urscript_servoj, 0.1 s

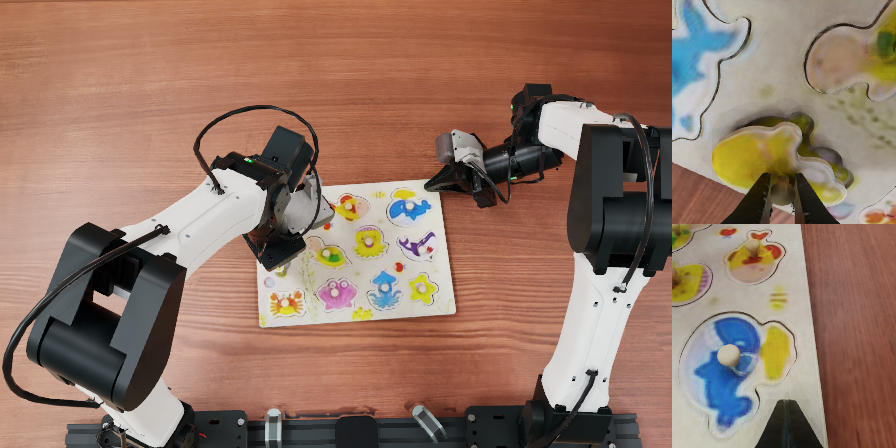R joints -3 132 81 -50 -56 -98, 373 -133 21, -6 83 -55, 100 2 -8, 0. L joints -27 104 60 -46 0 31, 272 117 33, 1 0 -100, -84 -54 0, 10. Camera 12 19 880, 33 0 -94, -2 -100 -1
servoj([-0.0530, 2.3123, 1.4189, -0.8786, -0.9736, -1.7093]) # right
rq_move(255) # right
servoj([-0.4684, 1.8137, 1.0518, -0.8060, -0.0025, 0.5442]) # left
rq_move(226) # left

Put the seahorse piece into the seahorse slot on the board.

servoj([-0.0491, 2.3353, 1.3998, -0.8746, -0.8736, -1.7079]) # right
servoj([-0.4757, 1.8269, 1.0646, -0.8107, 0.0090, 0.5533]) # left
rq_move(255) # left
